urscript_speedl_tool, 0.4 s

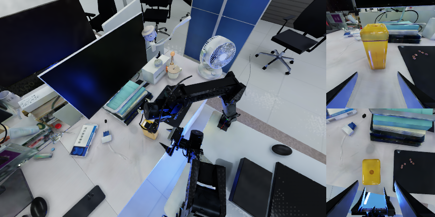R -49 551 272, -39 89 22, 46 -2 89, 77. L 9 678 225, -85 29 44, 47 1 88, 87. Camera 735, 0 85 52, 100 0 0

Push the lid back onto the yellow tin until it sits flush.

speedl(in_tool([-0.004, -0.001, 0.004, 0.00, -0.01, 0.01]), a=5) # right
rq_move(27) # right
speedl(in_tool([0.001, 0.000, 0.001, 0.00, 0.00, 0.00]), a=5) # left
rq_move(1) # left
